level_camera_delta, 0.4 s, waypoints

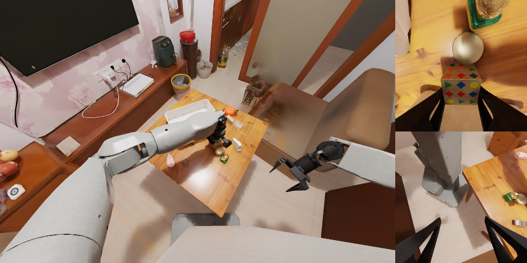R 354 591 134, -57 75 -34, -51 0 86, 89. L 103 713 398, 1 100 0, -78 1 -63, 55. Base. Head 0 57. Camera 753, 0 84 54, 100 0 0

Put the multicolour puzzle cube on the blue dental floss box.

R500500500500500500501 L501502499499500501460 B500500500 E500498
